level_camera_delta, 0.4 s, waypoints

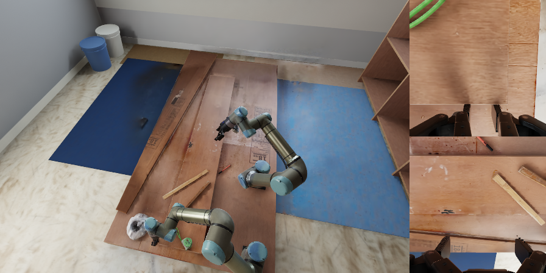R 84 1251 1048, -49 87 10, -20 0 -98, 86. L -322 1654 451, -1 100 0, -20 0 -98, 30. Camera 1669, 0 77 64, 100 0 0

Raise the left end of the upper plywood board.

R496504492501497499465 L495501500500500499499
